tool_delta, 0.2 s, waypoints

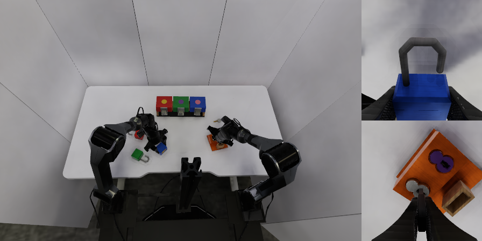R 205 924 433, -8 96 29, 80 23 -56, 7. L -88 953 387, 25 94 -23, 67 0 74, 48. Camera 1003, 2 86 50, 100 -2 0

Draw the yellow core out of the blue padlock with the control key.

R500500509500500500493 L500500500500500500457
